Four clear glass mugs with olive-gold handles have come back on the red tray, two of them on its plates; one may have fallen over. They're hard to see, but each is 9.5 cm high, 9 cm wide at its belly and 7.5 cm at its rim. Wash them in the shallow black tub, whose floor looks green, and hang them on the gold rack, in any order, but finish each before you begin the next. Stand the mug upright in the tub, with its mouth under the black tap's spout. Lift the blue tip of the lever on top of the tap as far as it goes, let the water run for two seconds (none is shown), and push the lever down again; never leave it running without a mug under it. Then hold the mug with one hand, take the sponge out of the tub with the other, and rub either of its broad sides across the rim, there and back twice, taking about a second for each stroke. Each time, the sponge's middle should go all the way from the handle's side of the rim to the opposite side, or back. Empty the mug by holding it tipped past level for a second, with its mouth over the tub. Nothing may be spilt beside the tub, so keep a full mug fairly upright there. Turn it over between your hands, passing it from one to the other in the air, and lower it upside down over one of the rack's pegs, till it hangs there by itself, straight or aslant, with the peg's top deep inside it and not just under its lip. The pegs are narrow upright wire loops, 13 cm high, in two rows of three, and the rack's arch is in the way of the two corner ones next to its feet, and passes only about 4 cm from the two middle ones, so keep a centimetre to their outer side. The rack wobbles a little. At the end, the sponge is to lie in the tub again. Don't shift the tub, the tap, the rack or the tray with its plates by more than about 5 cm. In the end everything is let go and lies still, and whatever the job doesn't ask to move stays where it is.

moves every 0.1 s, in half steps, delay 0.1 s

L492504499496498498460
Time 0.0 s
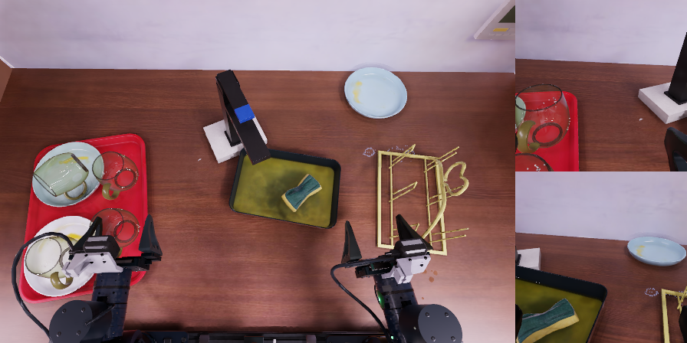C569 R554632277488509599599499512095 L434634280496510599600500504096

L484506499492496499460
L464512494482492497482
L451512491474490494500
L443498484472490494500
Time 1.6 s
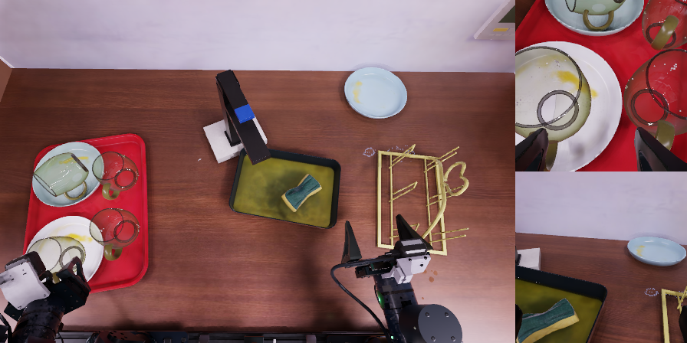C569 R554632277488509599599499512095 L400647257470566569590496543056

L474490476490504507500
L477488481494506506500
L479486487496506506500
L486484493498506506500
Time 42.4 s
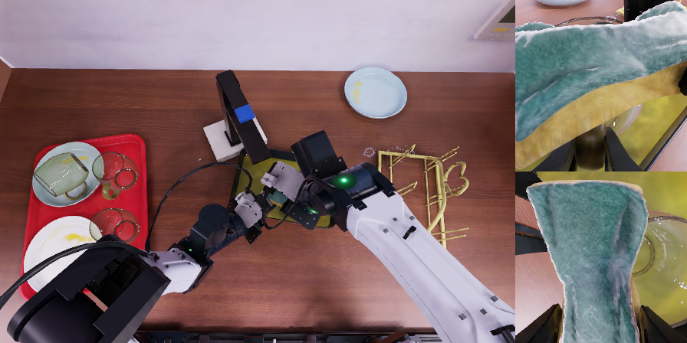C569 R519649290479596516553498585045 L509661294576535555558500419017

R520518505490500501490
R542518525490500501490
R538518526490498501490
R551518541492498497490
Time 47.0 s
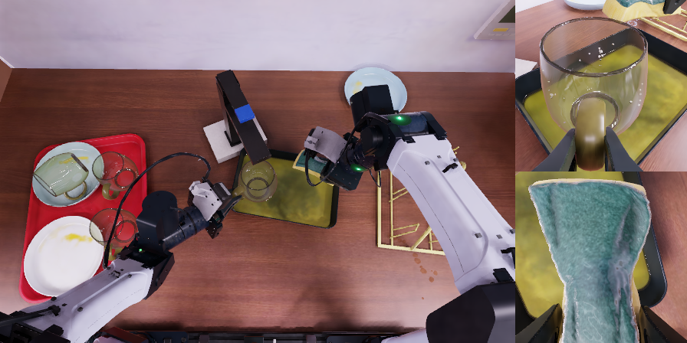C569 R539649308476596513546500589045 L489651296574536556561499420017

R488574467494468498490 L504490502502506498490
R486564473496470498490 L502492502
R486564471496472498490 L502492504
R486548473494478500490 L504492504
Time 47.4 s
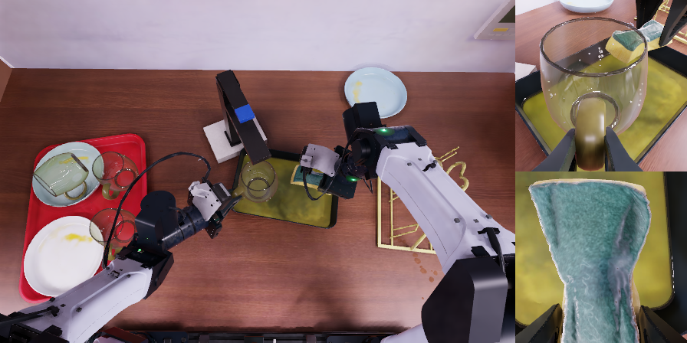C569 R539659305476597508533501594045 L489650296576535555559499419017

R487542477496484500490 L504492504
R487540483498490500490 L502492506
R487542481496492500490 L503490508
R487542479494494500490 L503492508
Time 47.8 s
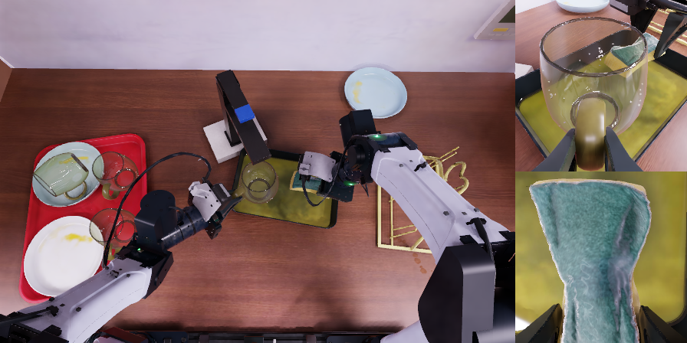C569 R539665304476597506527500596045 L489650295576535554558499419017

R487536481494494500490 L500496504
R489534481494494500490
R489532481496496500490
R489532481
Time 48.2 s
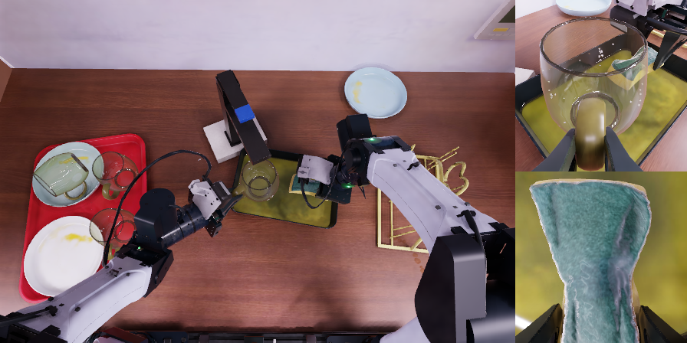C569 R539668304476597506526501597045 L489649296577534554558499419017

R489528481494496500490
R489524481494496500490
R489520481496496502490
R489514483496496502531
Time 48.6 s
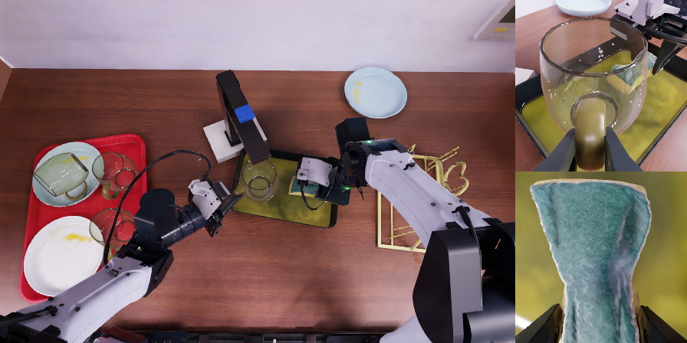C569 R539671304476597505526501597045 L489649296577534554558499419017

R489514483496496500531
R489512483496498500524
R489512483
R491510487
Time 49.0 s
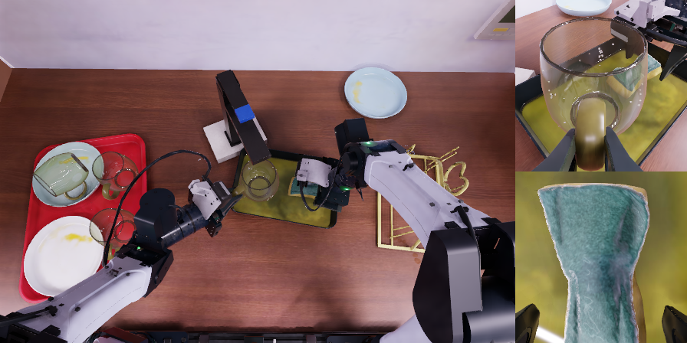C569 R539671303476597505525502597074 L489649296577534554558499419017

R494506492
R496502496
hold
hold
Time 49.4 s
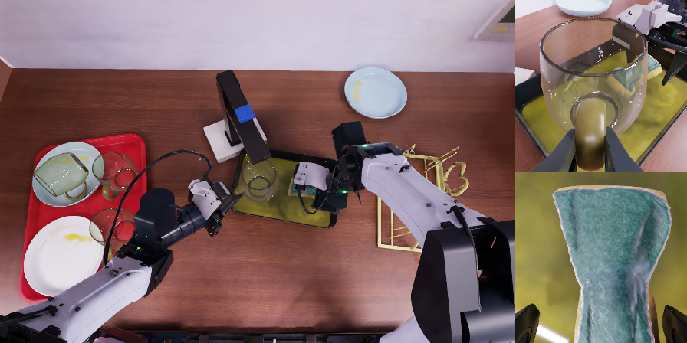C569 R538672301476597503524503597074 L489649296577534554558499419017

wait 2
R502484500 L504502498496498496490
R506468500 L510502497494496492490
R514440501502504502500 L520502493487492483490
R521410509504506506500 L525510488479490477490
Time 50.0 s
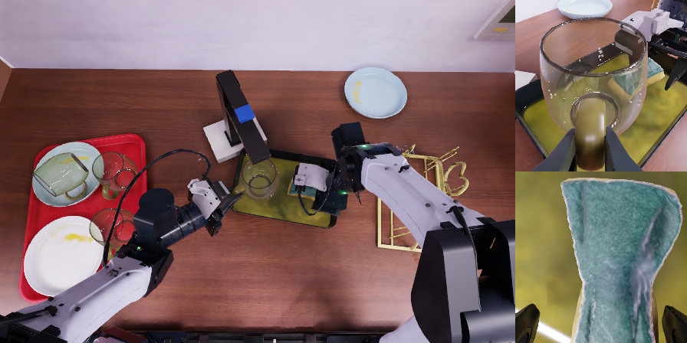C569 R538672299476597500524506597074 L490647297577531556559500419017

R519400521512506507500 L523528483471490480490
R530392530517516511500 L523542477463488478490
R539396522513522513500 L525538478462484474490
R539406518509524513500 L523534481464486476490
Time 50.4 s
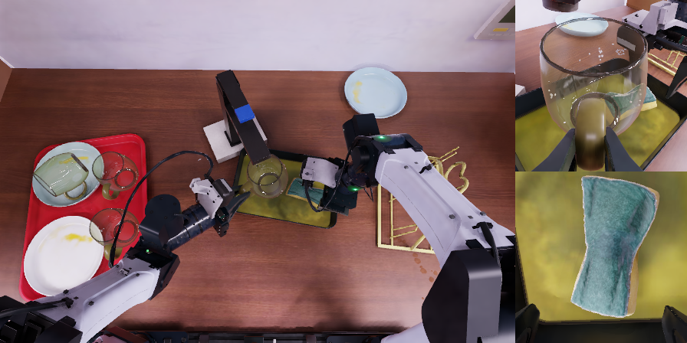C569 R541662298473596499528509596074 L495644296579524556560488421017

R541404519509530517522 L521536483460484474490
R543400515509534519522 L523532483458482471490
R539412516509530517510 L519530485462484476490
R539406516509532519500 L519530485460482474490
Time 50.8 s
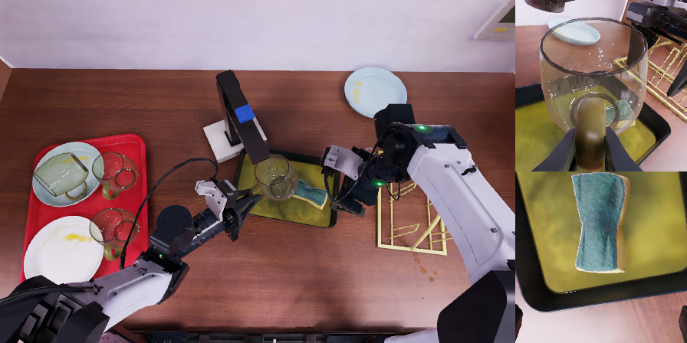C569 R546653299467594501540513591095 L499644294580518557560473425017

R541402509507536522500 L521526487458480471490
R535416510507530518500 L515528489464482476490
R535410510509534517500 L515526489462480474490
R536406506505538522500 L519522489460478470490
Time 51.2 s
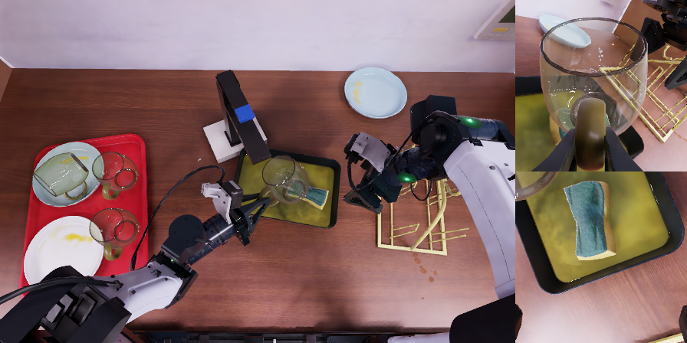C569 R553642299458590507555519582095 L505643292580513558557452433017

R544400503504544524500 L525516488458478465490
R546396503504546526500 L526514492456476463490
R538400500504546526500 L524512496454474463490
R532406498502546526500 L524504502455472461490
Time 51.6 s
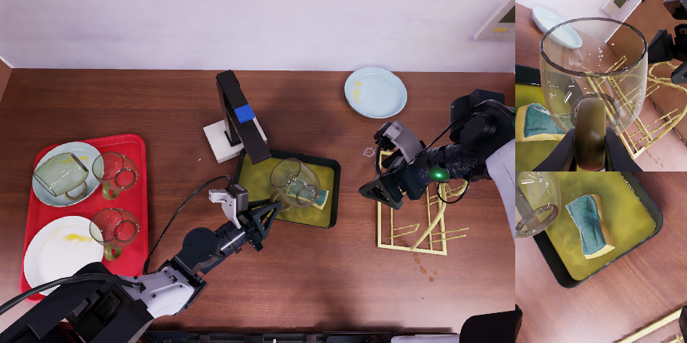C569 R559632298450585513568530567095 L511642288579510561550433445017

R526412494500546526500 L524492506459472456490
R524418492500548526500 L527486510463470454490
R515428487498548526500 L525488510463470454490
R509434483496548526500 L523492511461470456490
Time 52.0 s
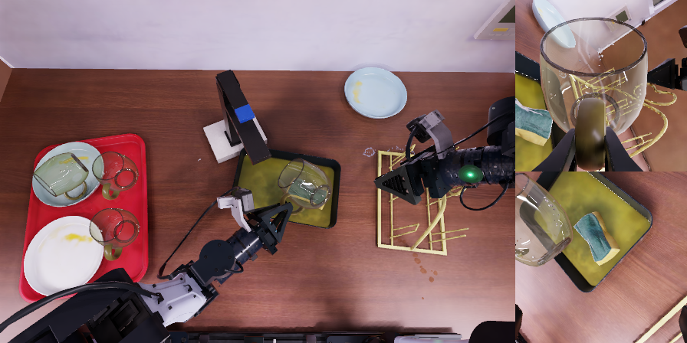C569 R564623297443579522577542547095 L517640287575506566539416463017

R497450478490546529500 L519494513461472456490
R490468473486546531500 L519492513463472454490
R480488471482546531500 L519498513463472454490
R474496472482546529500 L519500509463472456490
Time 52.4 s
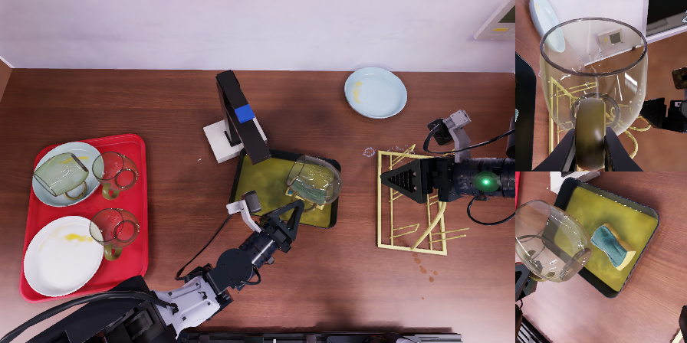C569 R563619294439573530579556526095 L522636287569501572522404481017

R462506470480546531500 L517500509463472454490
R454514471478546531500 L515502511463474454490
R448520473476546532500 L513508511463474454490
R446522475474544532500 L511512509465474456490
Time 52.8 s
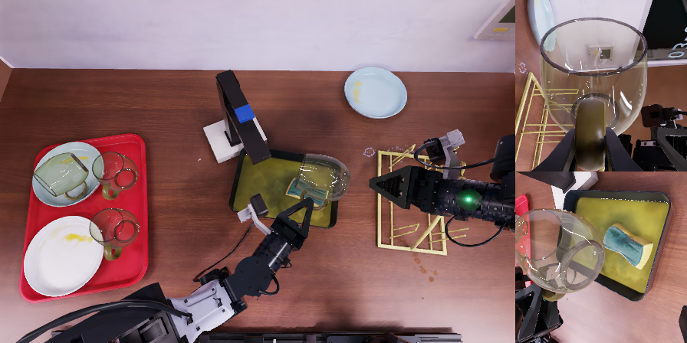C569 R558624290437568538574567504095 L526633288562499578501400498017

R465510482478534525500 L504514508474480468490
R471506486478534525500 L504514508476480467490
R473506492482536525500 L504516508474480468490
R477500489485528521500 L506518504478484475490
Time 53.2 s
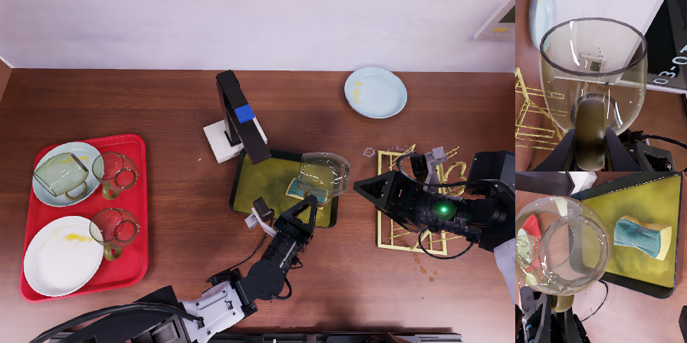C569 R551629288436564542564575484095 L528633289556498583483402509017

R483492491483532523500 L502516502483488479490
R488490499484536525500 L502516502487488483490
R492482501482542529500 L502518502489490489490
R498474502482544531500 L502518500492492493490
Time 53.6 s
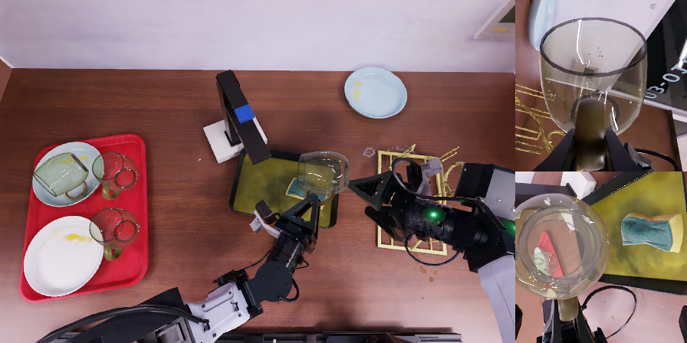C569 R549630288436560548552580468095 L529633289552498586472405515017

R504470502484538529500 L502518498494494496490
R506472502488532525500 L502518498496494498490
R510474503491528519500 L502518498496496500490
R510476503493524514500 L502518498
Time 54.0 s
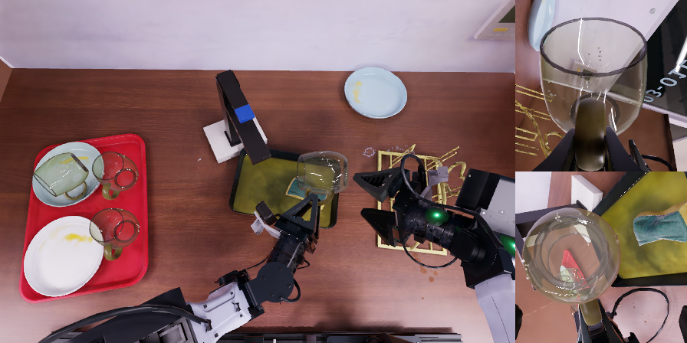C569 R549627289438556554534582454095 L529633289551498586470406516017

R512474501495520512500 L502512498
R514476503497520510500 L500506498
R514480503500514506500
R512484501502510504500
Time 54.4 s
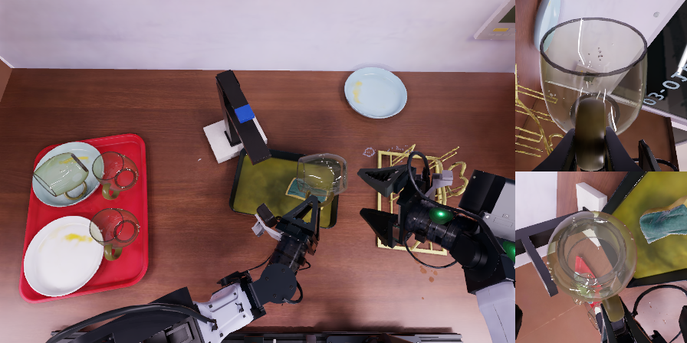C569 R549625289439554557524582448095 L529635289550500587470406517017

R512488499502506500500
R510488499504506500500
R512488499506504498500
R512488499504504498500
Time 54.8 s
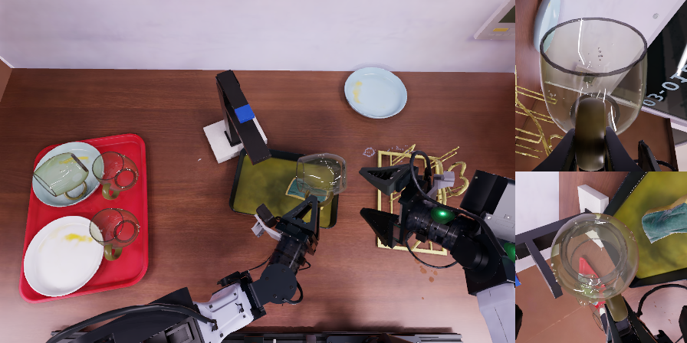C569 R549625290439554558522582447095 L529635289549500587470406517017

R508490499
R504492500
R502494500
R502494500
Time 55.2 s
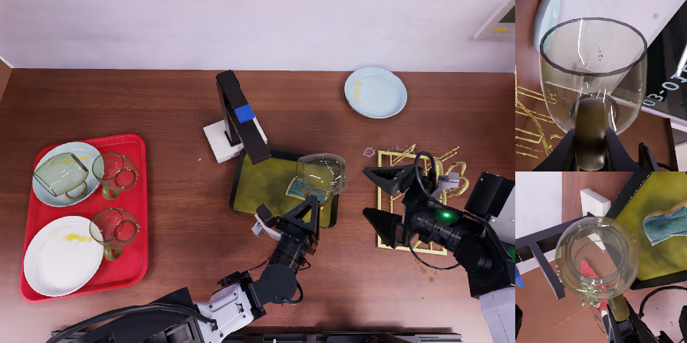C569 R550624289440553560521582447095 L529635289549500587470406517017

R502496502
R502496502
R500496502
R500496502
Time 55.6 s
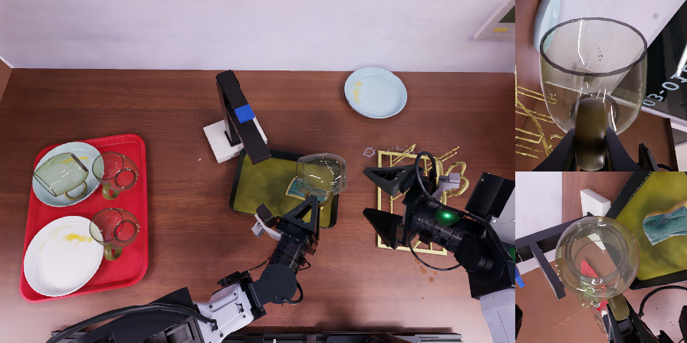C569 R550624289440553560521582447095 L529635289549500587470406517017

R500496502
R500496502
R500496502
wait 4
R485514513502498498500
R468528526504496498500
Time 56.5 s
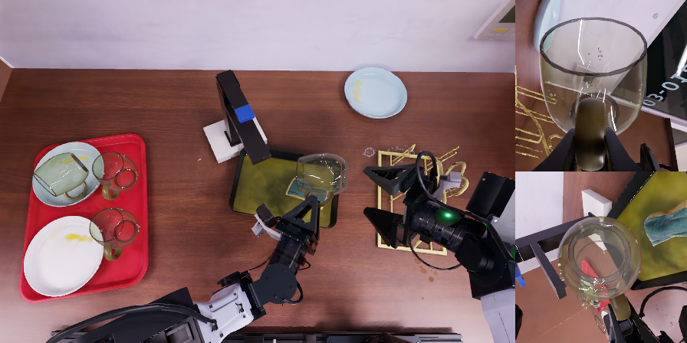C569 R550623290440553560522583449095 L529635289549500587470406517017

R452548537
R450574529488500503500
R461578520480504505500
R471570518480508505500
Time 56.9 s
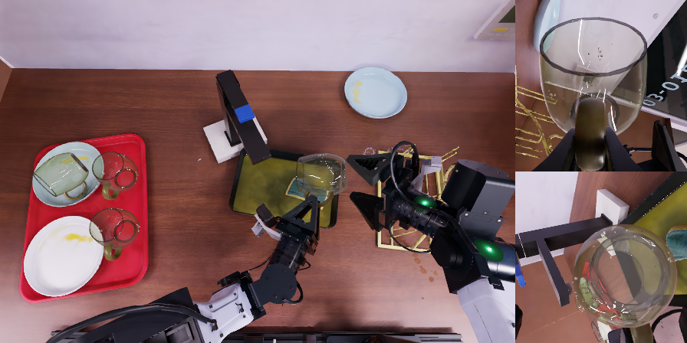C569 R543625297439549562527587458095 L529635289549500587470406517017

R475560518484508505500
R477558513484506505500
R479558509482506503500 L506500498
R484552505484504503500 L510500495
